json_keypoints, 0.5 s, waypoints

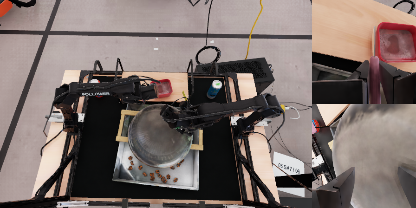R -17 -55 206, 27 51 -82, -35 -74 -57, 50. L 140 76 193, 55 -13 -82, 19 -94 28, 9. Camera -294 -9 1026, 40 2 -91, 3 -100 -1
{"right": {"points": [-48.6, -116.0, 304.6, -4.4, -29.2, 226.4, -29.1, -80.5, 186.4]}, "left": {"points": [73.5, 92.0, 291.9, 142.6, 62.4, 197.2, 137.1, 90.2, 189.1]}}

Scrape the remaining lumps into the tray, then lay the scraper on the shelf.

{"right": {"points": [-48.0, -114.2, 302.7, -4.7, -28.7, 222.5, -29.7, -81.3, 183.5]}, "left": {"points": [205.5, 116.8, 270.6, 287.4, 125.0, 182.7, 275.3, 139.0, 175.0]}}
